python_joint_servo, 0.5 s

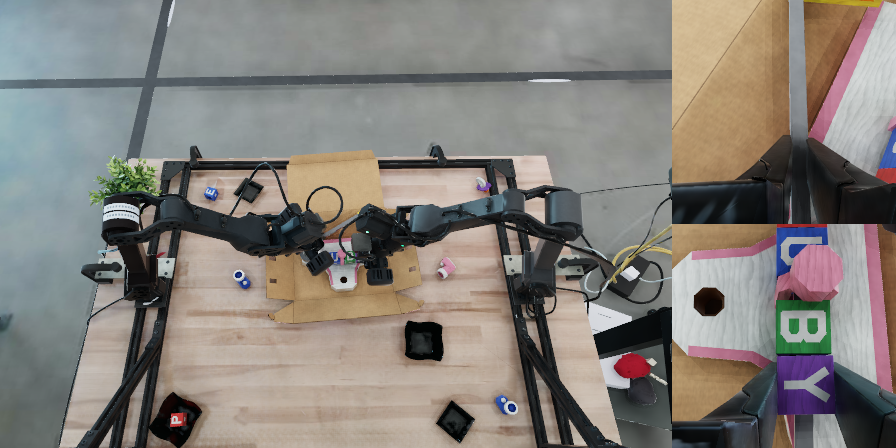R joints -12 105 59 -16 -2 -17, 79 -55 51, 6 48 -88, 99 7 11, 26. L joints 10 106 54 -1 -18 -13, 127 47 56, 40 -52 -75, -85 -52 -10, 9. Camera -305 10 1041, 43 0 -90, -1 -100 0
right.servo_j([-0.205, 1.838, 1.032, -0.279, -0.036, -0.298])
right.gripper.move(0.026)
left.servo_j([0.171, 1.858, 0.947, -0.024, -0.315, -0.229])
left.gripper.move(0.009)

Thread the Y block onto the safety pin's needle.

right.servo_j([-0.238, 1.929, 1.277, -0.609, -0.106, -0.308])
right.gripper.move(0.014)
left.servo_j([0.255, 1.878, 0.957, -0.013, -0.045, -0.057])
left.gripper.move(0.000)
